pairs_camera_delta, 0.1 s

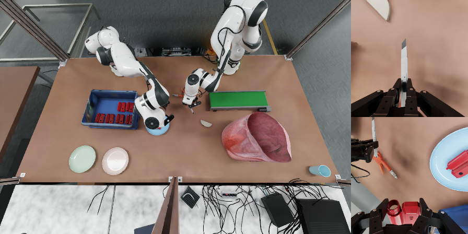R -88 -83 937, 5 -30 95, -70 67 25, 66. L 118 -105 1080, 3 34 94, -93 35 -9, 14. Camera 1056, -2 -34 -94

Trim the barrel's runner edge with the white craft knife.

R: grip=-40 | L: position x=+2 y=+32 z=+40 rotation rx=-0.1 ry=-2.1 rz=-2.7 grip=-14
